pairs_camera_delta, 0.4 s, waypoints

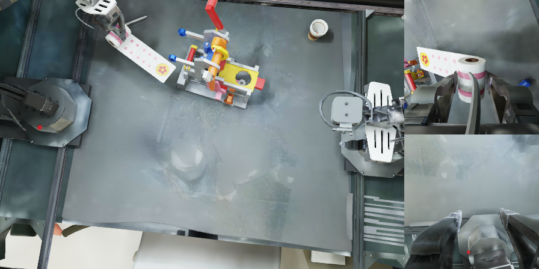R 313 -7 689, -26 16 95, 10 -98 19, 48. L -232 -276 869, 39 45 80, -70 -41 58, 39. Camera 919, 1 -19 -98

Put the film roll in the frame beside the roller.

R: position x=-4 y=+4 z=+8 rotation rx=+0.1 ry=+2.4 rz=-1.0 grip=+1 | L: position x=-4 y=+7 z=-10 rotation rx=-0.6 ry=-3.6 rz=-18.3 grip=-39
